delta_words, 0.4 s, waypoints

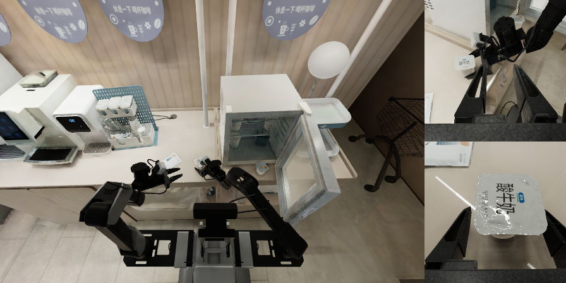R -86 931 576, -62 38 69, 74 0 67, 79. L -173 730 409, 83 26 49, 51 -1 -86, 30. Camera 965, -1 77 64, 100 2 0

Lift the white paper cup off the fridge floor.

R right 119 up 61 near 63 tipaway 1 cw 10 open 1 L right 0 open 1
